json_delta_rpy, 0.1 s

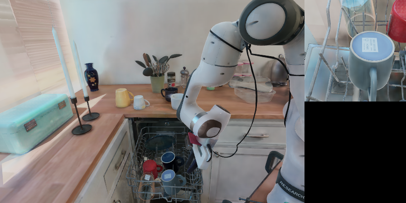R 364 107 -145, 25 33 -91, 77 -64 -2, 38. Camera -39 591 473, 75 -54 -39, -61 -79 -6

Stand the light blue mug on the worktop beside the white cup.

{"arm": {"position": {"x": 0.6, "y": 1.1, "z": -2.8}, "grip": 0.45}}
